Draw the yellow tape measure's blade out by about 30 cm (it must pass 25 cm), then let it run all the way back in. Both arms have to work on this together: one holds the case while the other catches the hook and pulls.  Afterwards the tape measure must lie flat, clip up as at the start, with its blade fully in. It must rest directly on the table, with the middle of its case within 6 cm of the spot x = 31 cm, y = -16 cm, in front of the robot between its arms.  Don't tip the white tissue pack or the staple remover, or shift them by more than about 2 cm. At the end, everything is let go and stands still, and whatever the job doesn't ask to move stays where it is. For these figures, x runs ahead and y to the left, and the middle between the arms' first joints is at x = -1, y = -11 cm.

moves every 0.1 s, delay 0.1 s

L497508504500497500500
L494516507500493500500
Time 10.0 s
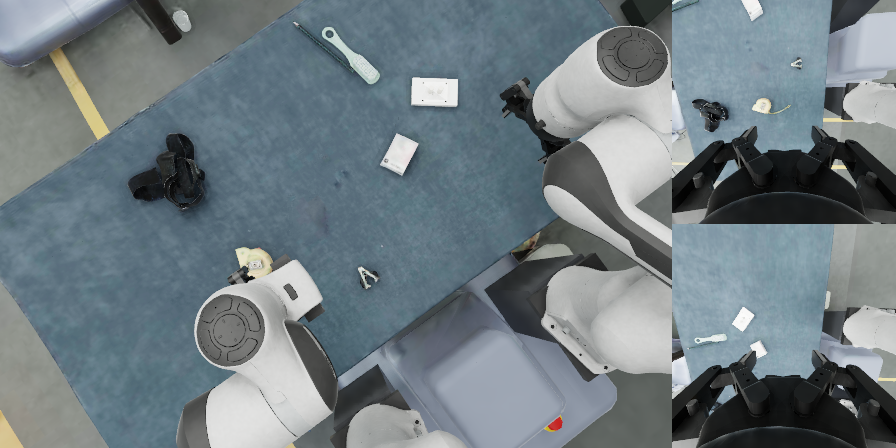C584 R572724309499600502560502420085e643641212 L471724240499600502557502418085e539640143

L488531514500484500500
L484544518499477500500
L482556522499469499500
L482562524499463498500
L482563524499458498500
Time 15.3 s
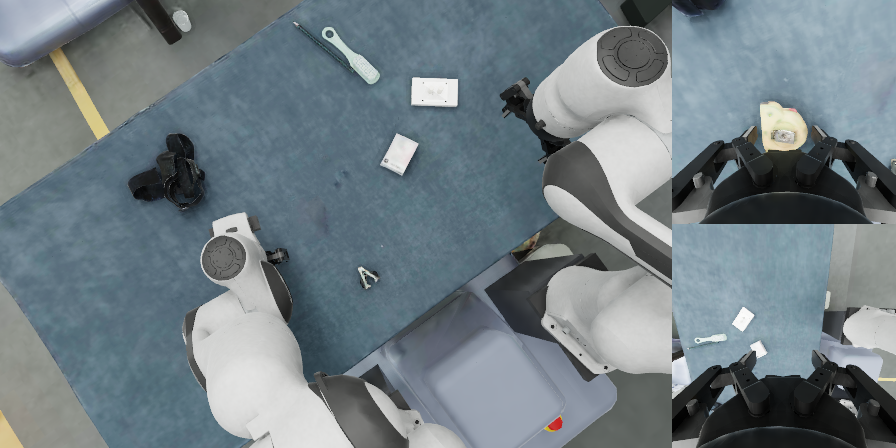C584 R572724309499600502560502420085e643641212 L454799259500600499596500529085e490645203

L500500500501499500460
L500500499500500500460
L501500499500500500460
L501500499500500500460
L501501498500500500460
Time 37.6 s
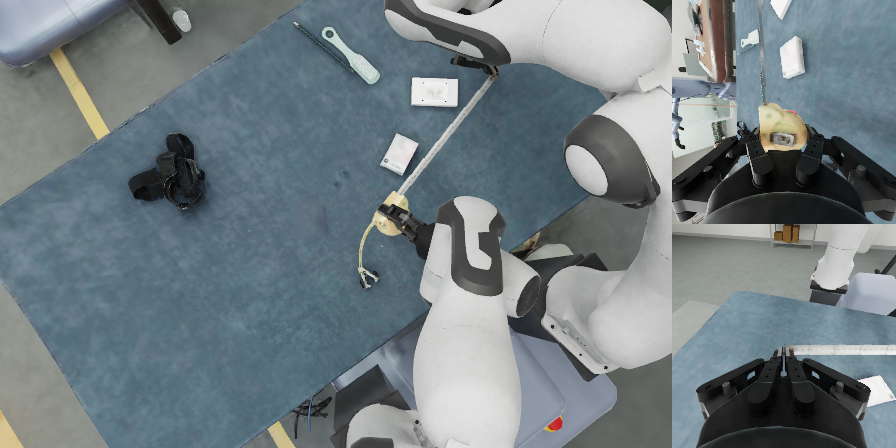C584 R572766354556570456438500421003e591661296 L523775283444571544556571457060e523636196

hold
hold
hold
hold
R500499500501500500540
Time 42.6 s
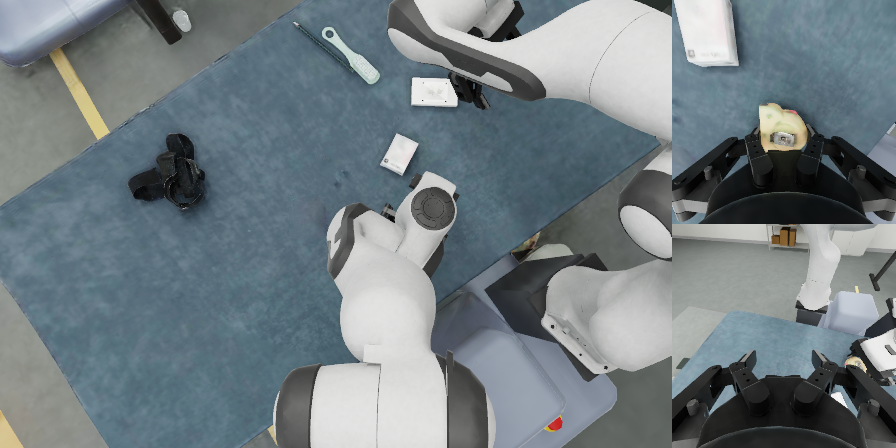C584 R569742335555571456438500422085e597645278 L535800279500600500588500453060e509646216

L499498499500500501524
L499498499500500501524
L499498499500500500518
L498490498500500500510
L498481497
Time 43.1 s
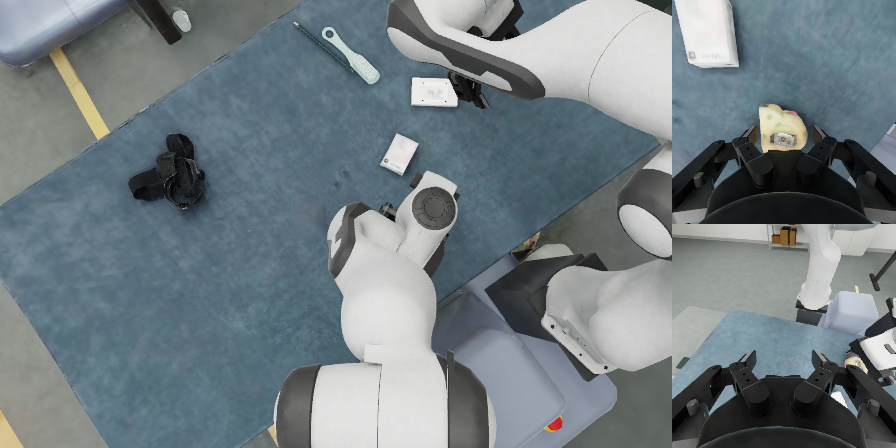C584 R569742336555571456438500422085e597645278 L535799279500600500588500453084e510646215

L496463495
L493448491
L484438483
L476433476498502503500
L472443470498502504500
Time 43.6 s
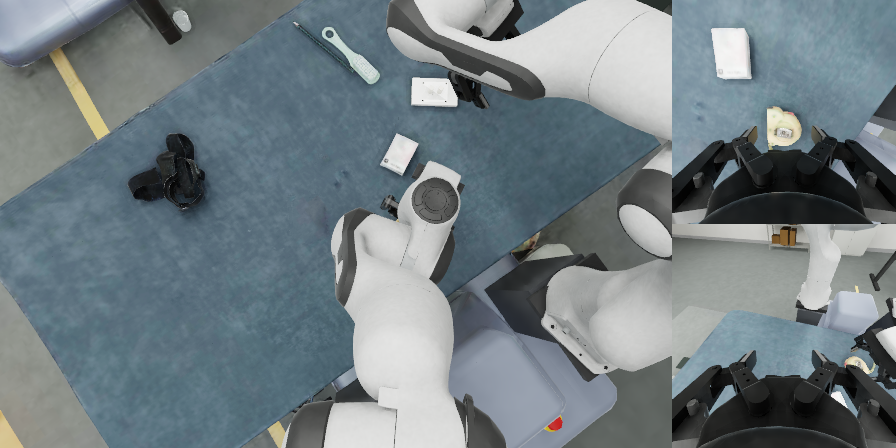C584 R569742336555571456438500422085e597645278 L535783281503600502589498455084e515639203

L471454467498502504500
L478473471498502503500
L486487477498502502500
L493497482497502501500
L498502485497502499500
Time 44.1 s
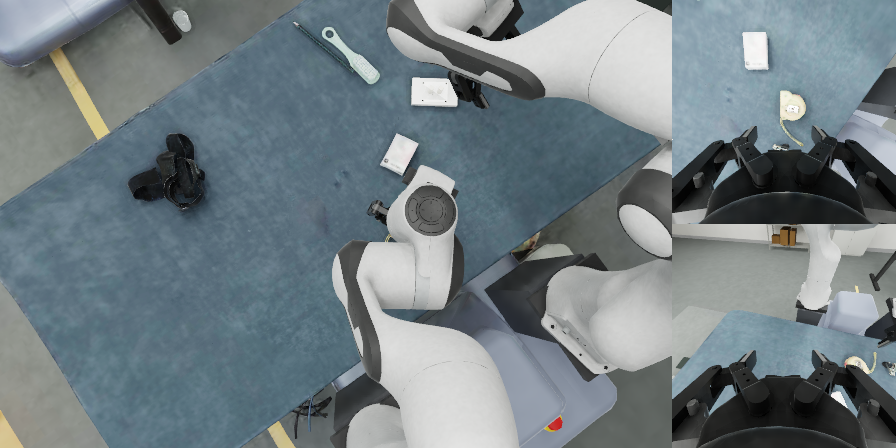C584 R569742336555571456438500422085e597645278 L527771276498600503589503455084e526634185

L500504488496502498500
L500503489497502498500
L500502491497501499500
L499500494
L499499497
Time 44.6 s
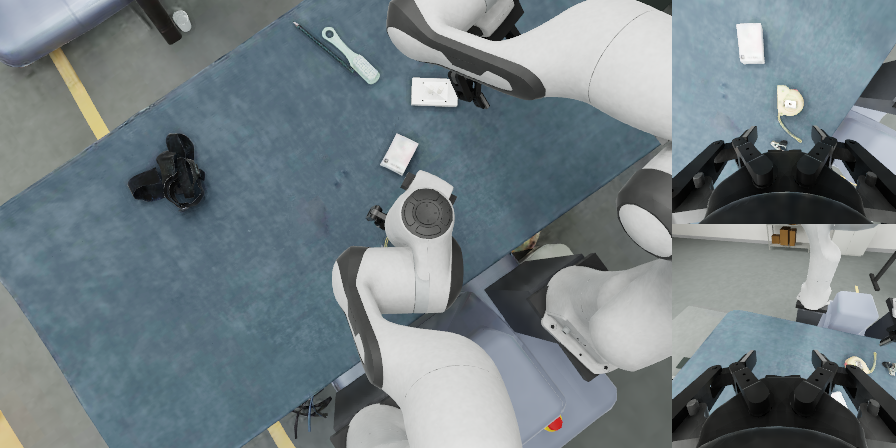C584 R569742336555571456438500422085e597645278 L528772274500600500589500454084e527634185

hold
hold
hold
hold
hold
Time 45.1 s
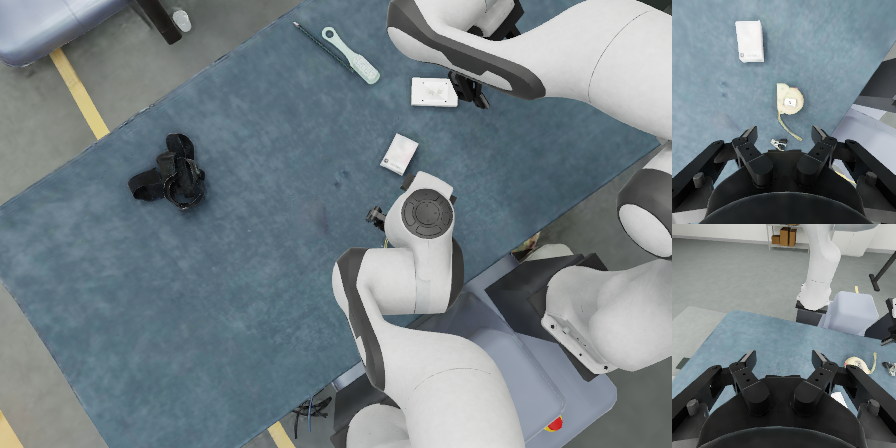C584 R569742335555571456438500422085e597645278 L527772273500600500589500453084e527634184

hold
hold
hold
hold
hold
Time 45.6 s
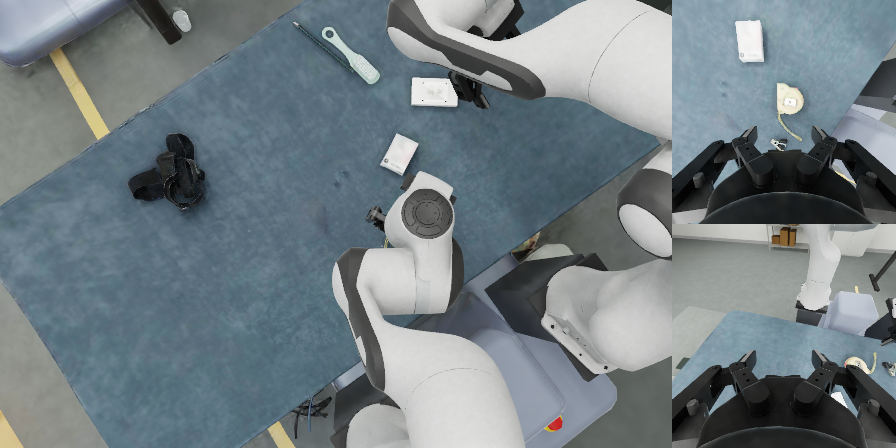C584 R569742335555571456438500422085e597645278 L527772273500600500589500453084e527634184

hold
hold
hold
hold
hold
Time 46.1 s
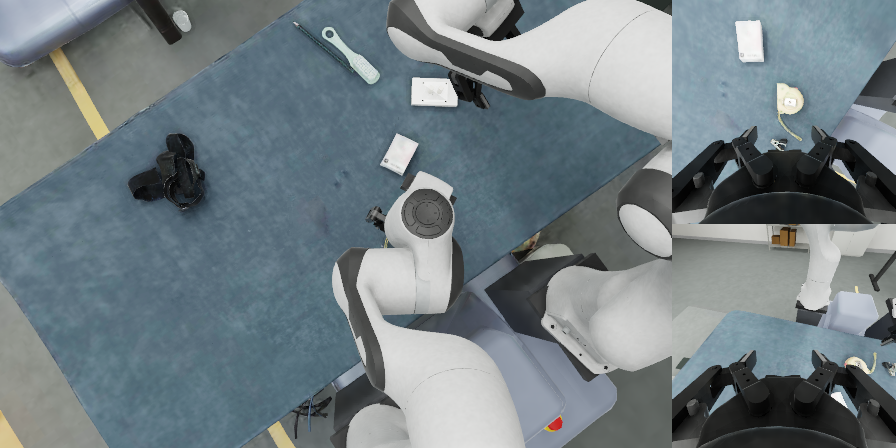C584 R569742335555571456438500422085e597645278 L527772273500600500589500453084e527634184

done
